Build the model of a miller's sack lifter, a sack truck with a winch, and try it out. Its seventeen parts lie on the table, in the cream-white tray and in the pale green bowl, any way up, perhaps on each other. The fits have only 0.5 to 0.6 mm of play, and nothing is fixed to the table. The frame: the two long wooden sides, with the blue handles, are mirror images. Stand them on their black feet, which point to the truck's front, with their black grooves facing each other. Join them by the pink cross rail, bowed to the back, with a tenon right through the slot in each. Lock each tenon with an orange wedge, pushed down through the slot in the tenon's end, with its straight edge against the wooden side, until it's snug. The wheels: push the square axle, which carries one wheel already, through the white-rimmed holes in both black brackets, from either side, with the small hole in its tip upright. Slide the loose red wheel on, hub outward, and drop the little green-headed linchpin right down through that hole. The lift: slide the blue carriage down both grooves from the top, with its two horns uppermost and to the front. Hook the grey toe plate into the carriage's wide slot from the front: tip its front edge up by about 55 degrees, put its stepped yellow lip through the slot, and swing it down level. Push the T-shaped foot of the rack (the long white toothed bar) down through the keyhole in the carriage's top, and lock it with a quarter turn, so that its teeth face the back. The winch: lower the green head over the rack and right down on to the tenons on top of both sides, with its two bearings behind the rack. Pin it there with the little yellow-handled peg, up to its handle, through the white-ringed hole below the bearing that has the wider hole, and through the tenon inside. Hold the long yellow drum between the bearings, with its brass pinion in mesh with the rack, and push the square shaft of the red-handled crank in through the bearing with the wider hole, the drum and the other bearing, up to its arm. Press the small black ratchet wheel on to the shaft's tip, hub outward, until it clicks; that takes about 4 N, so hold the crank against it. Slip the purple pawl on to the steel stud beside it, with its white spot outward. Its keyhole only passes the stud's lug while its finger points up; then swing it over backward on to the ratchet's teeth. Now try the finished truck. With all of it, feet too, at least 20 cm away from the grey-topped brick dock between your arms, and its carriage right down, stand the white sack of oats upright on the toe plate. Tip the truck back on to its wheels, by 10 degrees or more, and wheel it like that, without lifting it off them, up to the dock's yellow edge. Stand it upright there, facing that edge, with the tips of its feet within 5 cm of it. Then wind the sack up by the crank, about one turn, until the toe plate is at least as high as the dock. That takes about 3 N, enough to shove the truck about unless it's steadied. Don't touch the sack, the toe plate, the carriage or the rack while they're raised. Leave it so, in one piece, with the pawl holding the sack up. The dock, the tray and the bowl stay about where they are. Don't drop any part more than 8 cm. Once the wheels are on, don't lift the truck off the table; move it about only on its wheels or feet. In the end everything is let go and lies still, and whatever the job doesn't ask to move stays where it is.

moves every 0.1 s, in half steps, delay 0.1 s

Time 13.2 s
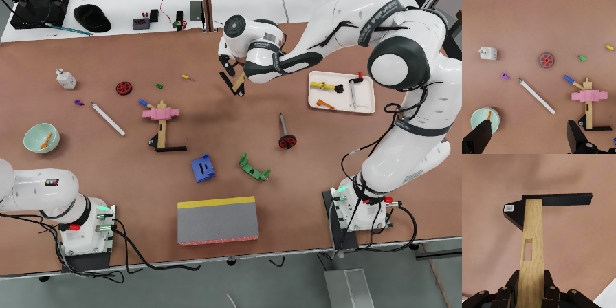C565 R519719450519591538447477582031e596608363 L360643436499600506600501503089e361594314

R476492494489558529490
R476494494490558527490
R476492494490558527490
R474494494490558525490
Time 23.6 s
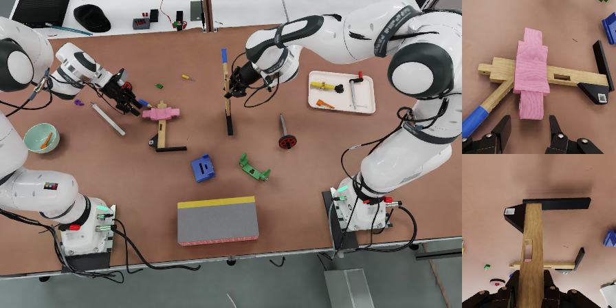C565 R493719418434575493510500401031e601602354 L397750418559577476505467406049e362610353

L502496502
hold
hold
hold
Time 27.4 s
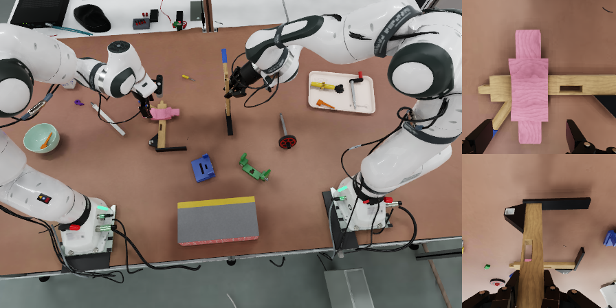C565 R493719418434575493510500401031e601602354 L410747417501600500507500400086e374602337

L501498508
L501498506
hold
hold
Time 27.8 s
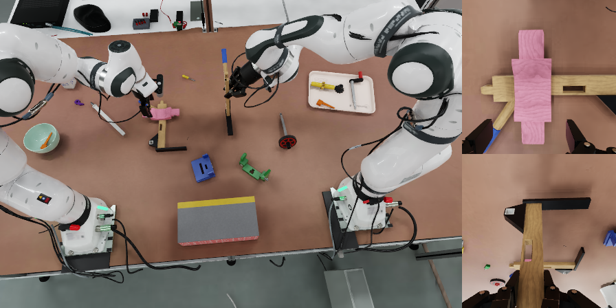C565 R493719418434575493510500401031e601602354 L411747418501600500506500400086e374602338

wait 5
L500516498
L500530498498500502500
L502536498
L504538502
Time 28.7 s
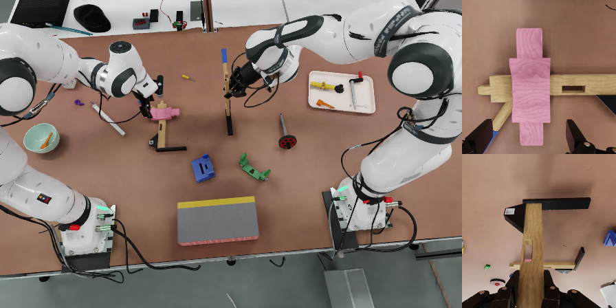C565 R493719418434575493510500401031e601602354 L410749417500600499506499400086e375603339

L506536505
L505532507
L505526507
L505522507
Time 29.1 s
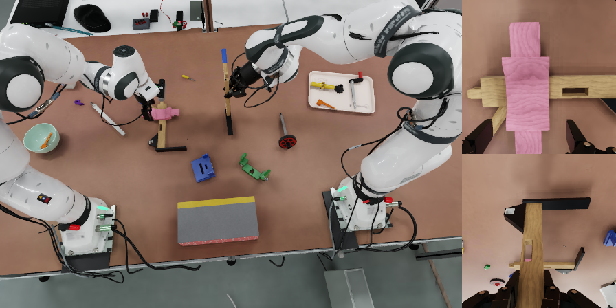C565 R493719418434575493510500401031e601602354 L410754417499600497506498400086e376605342

L505520507
L506520505
L506518505
L506514505
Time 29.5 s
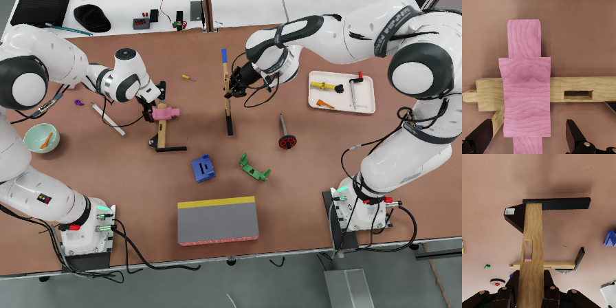C565 R493719418434575493510500401031e601602354 L410757417499600497506497400086e377606344

L505508507
L505504507
L506502505
L504500504
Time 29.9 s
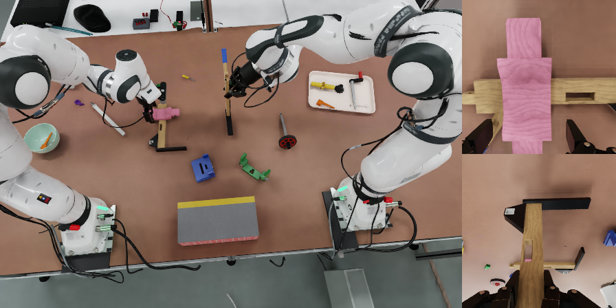C565 R493719418434575493510500401031e601602354 L410758417499600497506497400086e378607345

L504502504
L504502502
hold
hold
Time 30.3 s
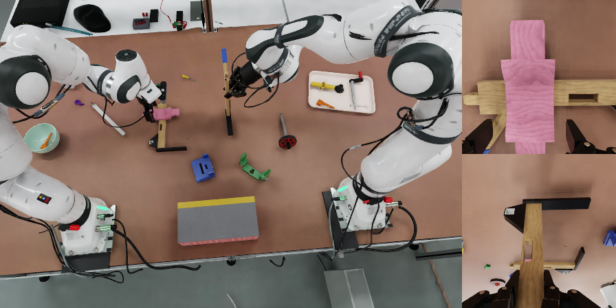C565 R493719418434575493510500401031e601602354 L411758418500600499506499400086e378607345

hold
L500500496
L500498496
L500498496
L500498496
L498498496
L498498496
L498498498
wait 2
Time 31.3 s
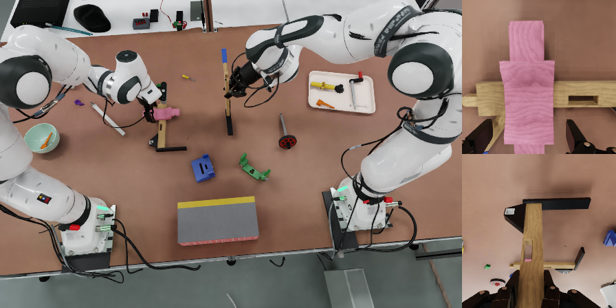C565 R493719418434575493510500401031e601602354 L411759418500600499506499400086e378607346

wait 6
L498498498500500500460
L498498498500500500460
L498498498500500500460
L498496500500500500460
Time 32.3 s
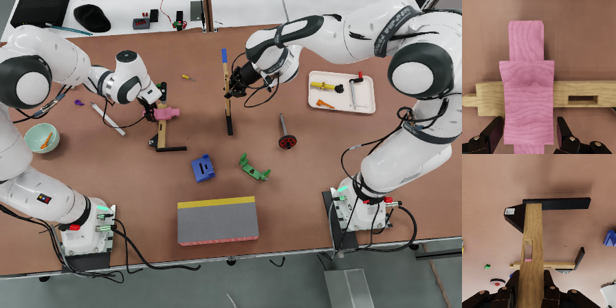C565 R493719418434575493510500401031e601602354 L411759418500600499506499400061e378607345

L498496500500500500460
L500496500500500500460
L500498500500500500460
hold
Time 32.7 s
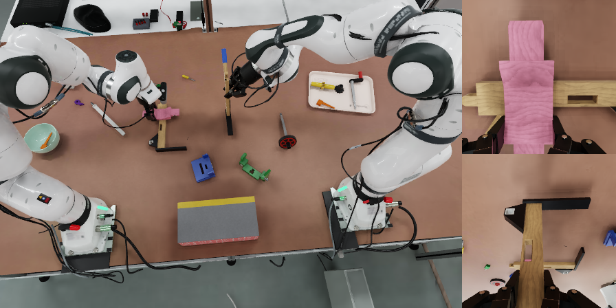C565 R493719418434575493510500401031e601602354 L411758418500600499506499400055e378607345

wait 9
L500492500
L500482500
L500464500
L498450498
L498444498
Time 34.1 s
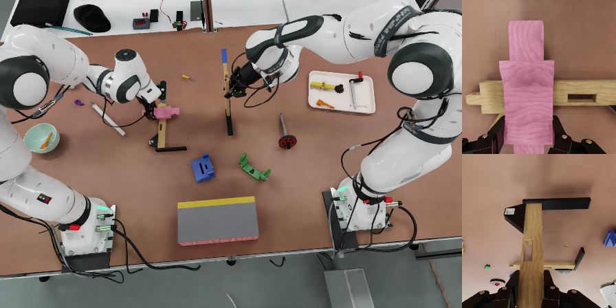C565 R493719418434575493510500401031e601602354 L411756418500600499506499400055e377606344

L498444496
L498460496
L499478494
L499494494
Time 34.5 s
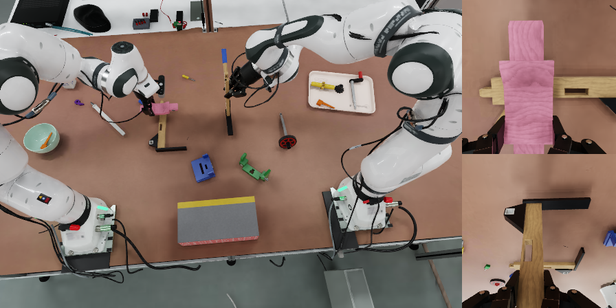C565 R493719418434575493510500401031e601602354 L411749418500600500506500400055e375603339

L499502494
L498502496
hold
hold
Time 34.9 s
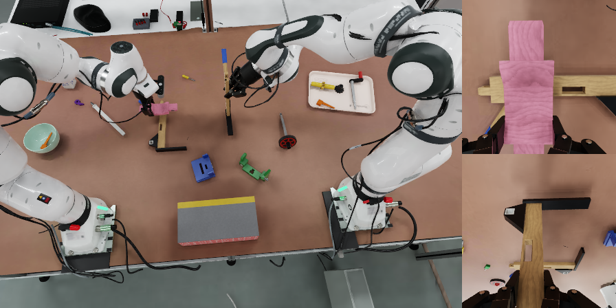C565 R493719418434575493510500401031e601602354 L411748417499600499506499400055e375603338

hold
hold
hold
L514494503510500501490
L524490504520500502490
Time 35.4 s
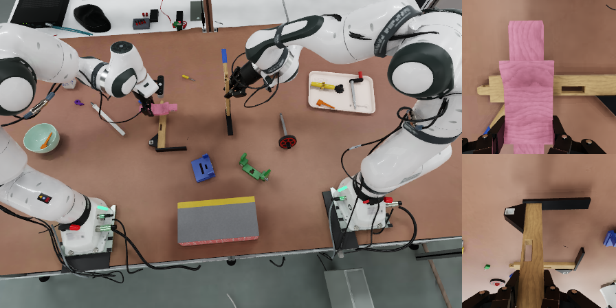C565 R493719418434575493510500401031e601602354 L410748417499600499507499400055e375603338

L540484504536498503490
L551478496546498502490
L555474491550500500490
L555470487552500499490
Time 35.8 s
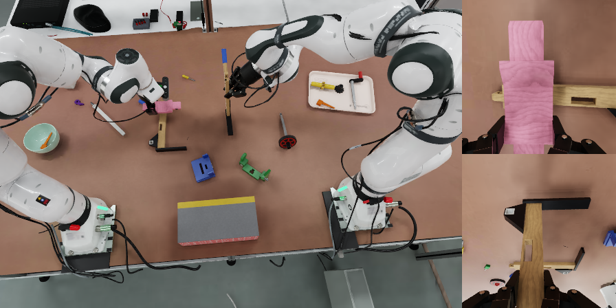C565 R493719418434575493510500401031e601602354 L415747420496599516507517402055e376602336

L549468488546500498490
L541474492536500497490
L545472494536500497490
L548470498540502498490
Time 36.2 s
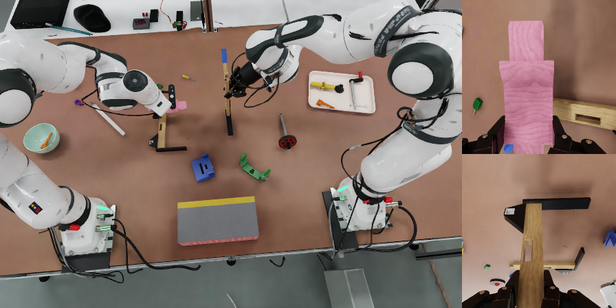C565 R493719418434575493510500401031e601602354 L422743418494592539506539408055e378601332

L554468503546500500490
L560464507552500501490
L565462510554500503490
L568462508554502503490
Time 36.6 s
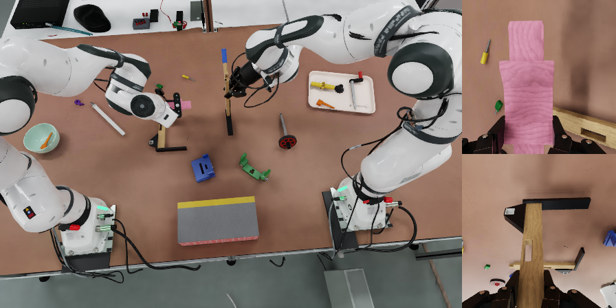C565 R493719418434575493510500401031e601602354 L428740418493580560506560420055e381600328

L568466506552502503490
L568470504550504502490
L564480502550502502490
L562490500550502504490
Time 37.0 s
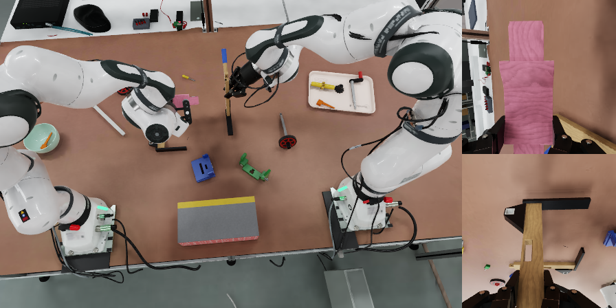C565 R493719418434575493510500401031e601602354 L437732419492560580506580441055e386600325

L562498500550502504490
L568504500550504506490
L574506505550504506490
L578510509550504506490
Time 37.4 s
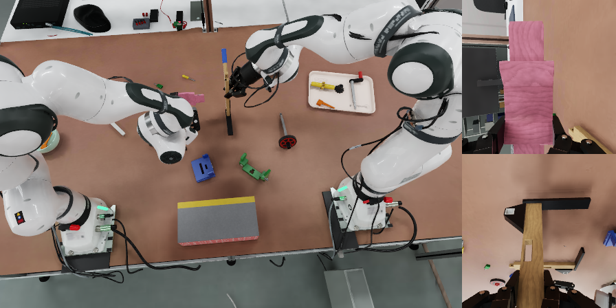C565 R493719418434575493510500401031e601602354 L443727418490536593504593465055e395604323

L580514509550504506490
L575518511546504506490
L571522510544504506490
L573526511530502505490
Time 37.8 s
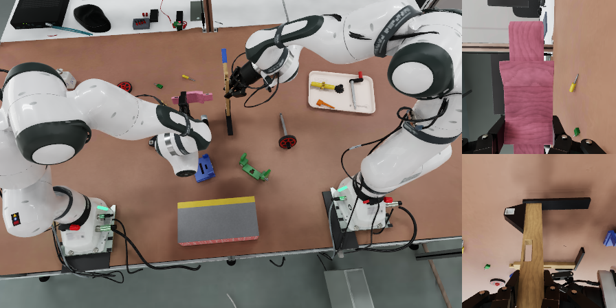C565 R493719418434575493510500401031e601602354 L452725419490510599502599490055e408612324

L575528511516502503490
L557526509506502503490
L534518507
L516516503
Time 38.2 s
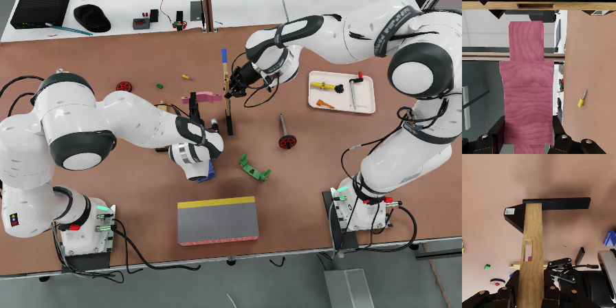C565 R493719418434575493510500401031e601602354 L461726420491501600502600500055e417620325

L506516499
L504518498499498506490
L504518498499498506490
L504518498499498506490
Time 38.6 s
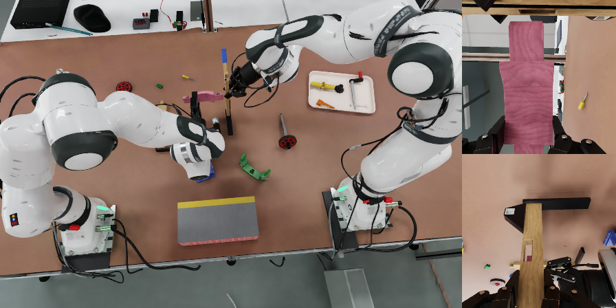C565 R493719418434575493510500401031e601602354 L462726420491500600503600500055e418621325

L504514498
L502510498
L498504500
hold
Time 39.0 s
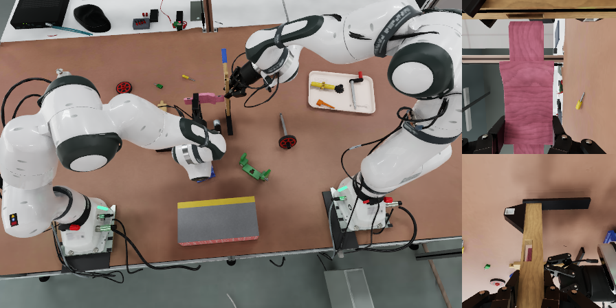C565 R493719418434575493510500401031e601602354 L463728420491500600500600500055e419622325

L496496500
L496496500
L498496500
hold
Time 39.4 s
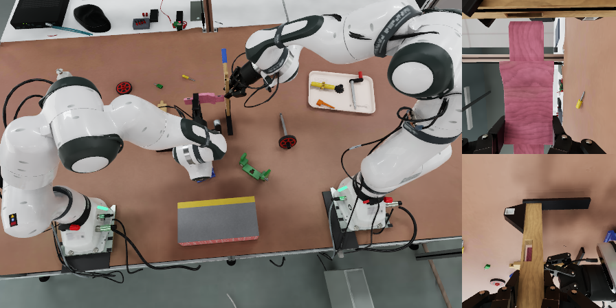C565 R493719418434575493510500401031e601602354 L463728420490500600500600500055e420623324

hold
hold
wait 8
L496502498
L496504498
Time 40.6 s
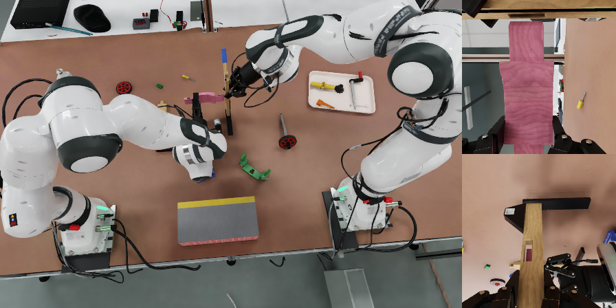C565 R493719418434575493510500401031e601602354 L463728420490500600500600500055e419623324

L496504498
L502502498
L508502499
L508500499
L508500499
L508500499
L508502499
L508502499
L508502499
L508500499
L506500501
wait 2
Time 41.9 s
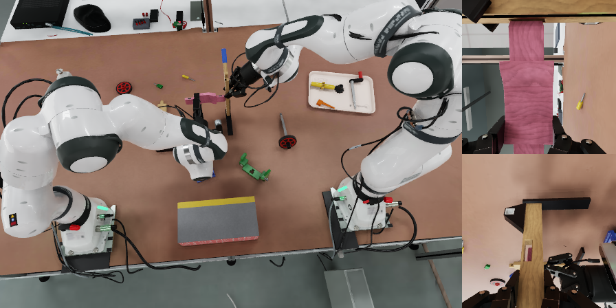C565 R493719418434575493510500401031e601602354 L464728420490500600500600500055e419623324

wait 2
L498504502
L498506502
L498506502
L498504502
L498504502
L498504502
L498504502
L498504502
L498504502
L498504502
L500504504
L502504504
L504504504
L508502503
L510500503
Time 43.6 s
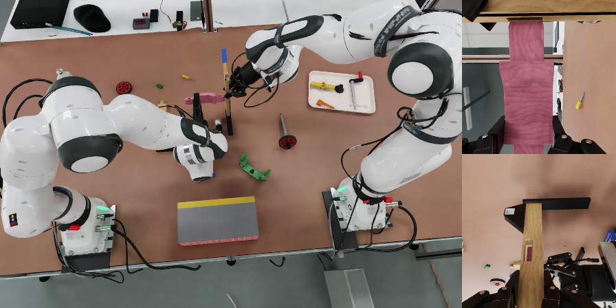C565 R493719418434575493510500401031e601602354 L464728420490501600500600499055e420623324

L512500503
L512500503
L512502503
L512502503
L510502503
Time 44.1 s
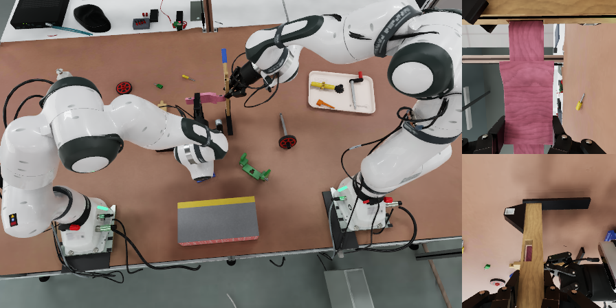C565 R493719418434575493510500401031e601602354 L464728420490500600500600500055e420623324

L508502503
L508502501
L508500501
L506500501
L506500501
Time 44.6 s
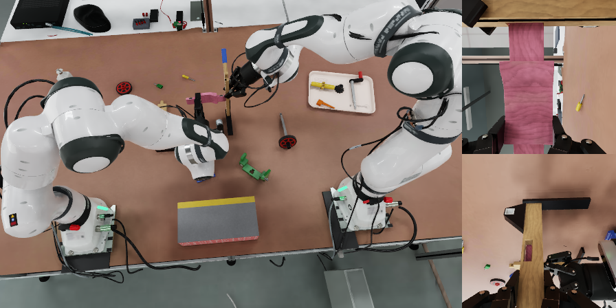C565 R493719418434575493510500401031e601602354 L465728421490500600500600500055e420624325

hold
hold
hold
hold
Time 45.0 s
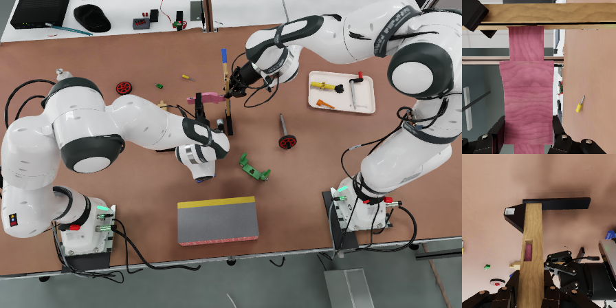C565 R493719418434575493510500401031e601602354 L466728421490500600500600500055e420624325

hold
L502500500
L506500499
L512500499
L518500500
L518500502
L518502502
L518502502
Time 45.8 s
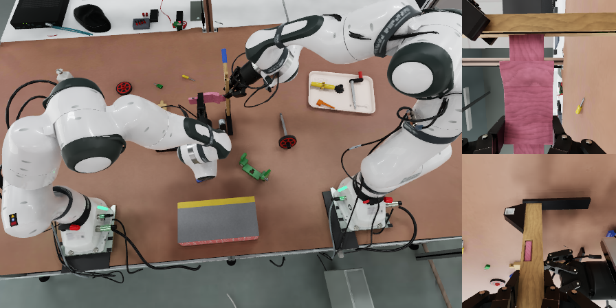C565 R493719419434575493510500401031e601602354 L468728421490501600500600500055e421624325

L514502501
L514502501
L516502501
L514502501
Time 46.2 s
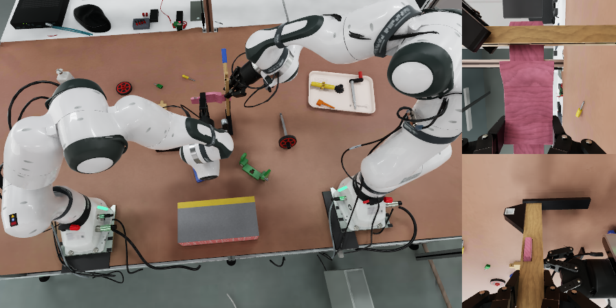C565 R493719419434575493510500401031e601602354 L470728421490500600500600500055e421625325

L514502501
L516502501
L516502501
L516502501
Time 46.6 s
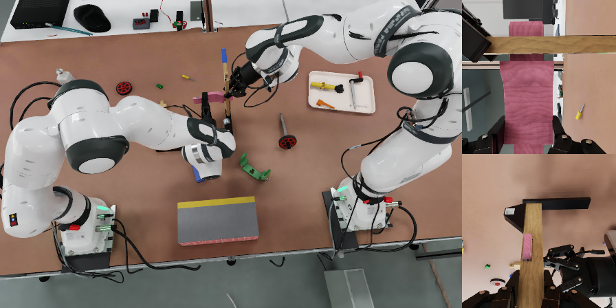C565 R493719419434575493510500401031e601602354 L472728421490500600500600500055e422626325

L512502501
L506502501
hold
hold
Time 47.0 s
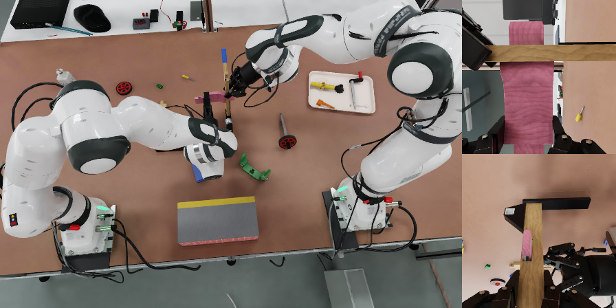C565 R493719419434575493510500401031e601602354 L474728421490500600500600500055e423627325

hold
L502502500498500500514
L502502500498500500509
L502502500498500500509
hold
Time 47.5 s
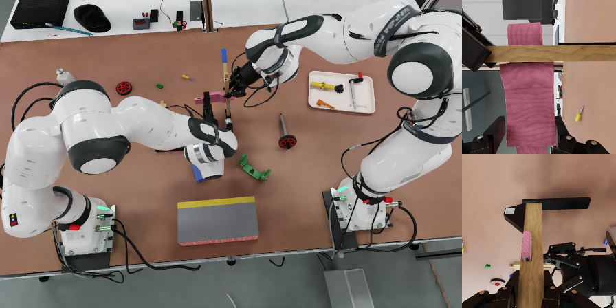C565 R493719419434575493510500401031e601602354 L474728421490501600500600499062e423627325

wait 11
L501500484
L503498468
L504498450
L504494436
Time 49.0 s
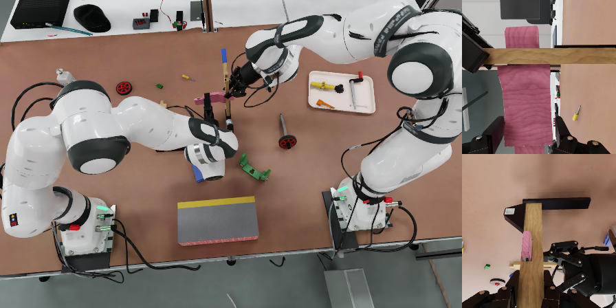C565 R493719418434575493510500401031e601602354 L475730420490503599501600497063e423627325

L500488430498496496500
L496486427495490491500
L484482434487482485500
L473476443482476478500
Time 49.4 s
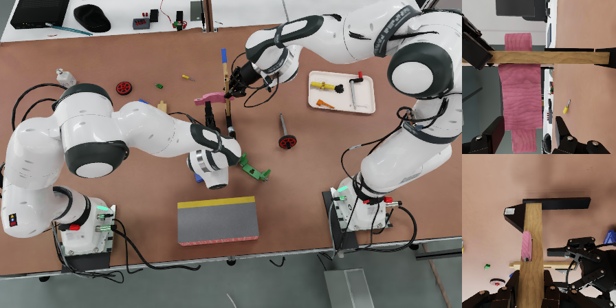C565 R493719418434575493510500401031e601602354 L475732410486507599504600493063e423626323

L462472458476470474500
L455474470472468471500
L447480481471468469500
L441486489469468469500
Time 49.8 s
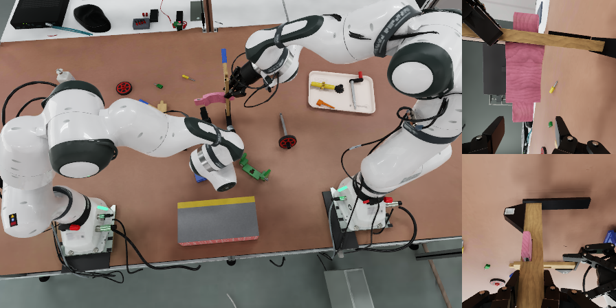C565 R493719418434575493510500401031e601602354 L471731403472522594518597483063e419621322

L434490492469468469500
L430492492468470471500
L429492490470470471500
L427492489470470471500
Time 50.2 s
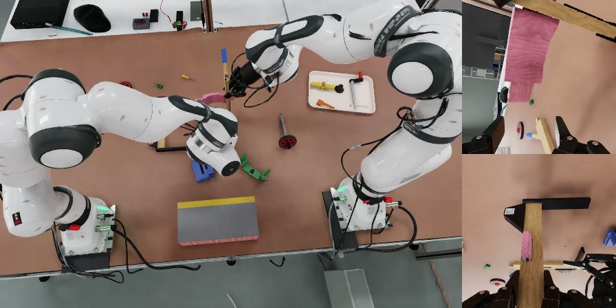C565 R493719418434575493510500401031e601602354 L464731402461542582537589472063e412615324

L427492489470470473500
L427492489470470473500
L429494490470470473500
L429494490468470471500
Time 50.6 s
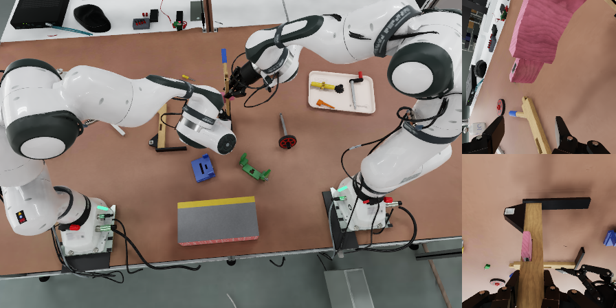C565 R493719418434575493510500401031e601602354 L455732402456560566555577467063e403609326

L429496490468470471500
L426496491470470471500
L426498491470468473500
L426500491470468473500
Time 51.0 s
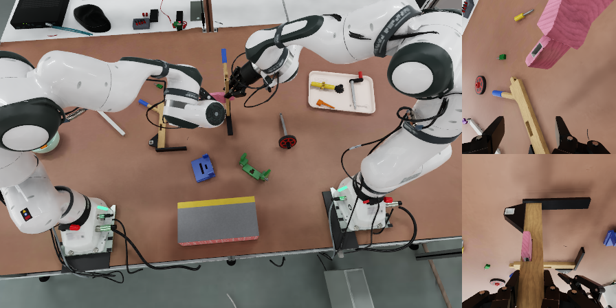C565 R493719418434575493510500401031e601602354 L448733402456577547571561466063e395605327

L426504491470468473500
L426504493470468473500
L426506491470468473500
L428508492470468473500
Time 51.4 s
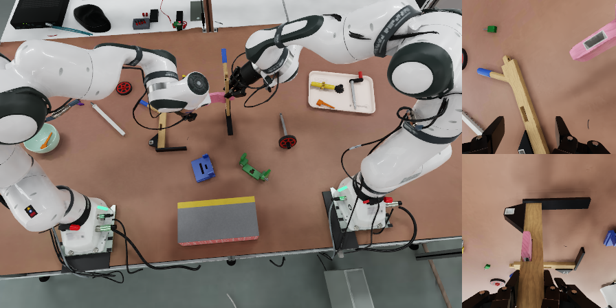C565 R493719419434575493510500401031e601602354 L440734403462589525585544471063e388602329

L431510490472468473500
L431512488472468473500
L433516486470468473500
L435520484470468473500
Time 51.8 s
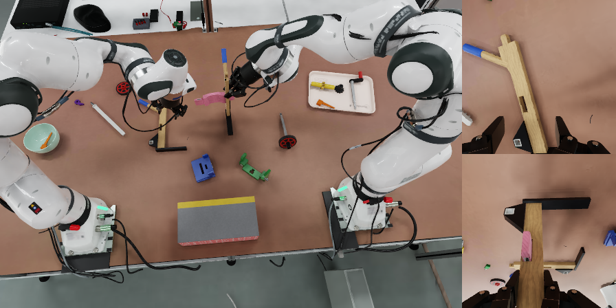C565 R493719419434575493510500401031e601602354 L432736403474596504595527481063e383601330

L439524485470468473500
L443530483470468473500
L454536480472470475500
L464544479472470477500
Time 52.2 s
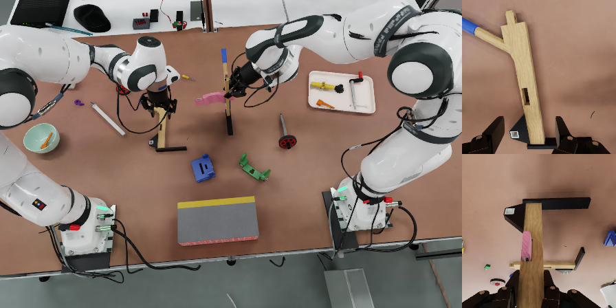C565 R493719419434575493510500401031e601602354 L425739403490598485599509495063e379601333

L476556476479478484500
L484564474485486491500
L490552477490494497500
L496536480494498499500
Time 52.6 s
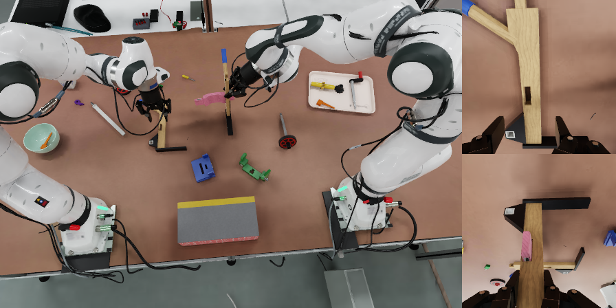C565 R493719418434575493510500401031e601602354 L421745401502597475600500506063e378603337

L495518484
L497508486
L497504486
L497504486
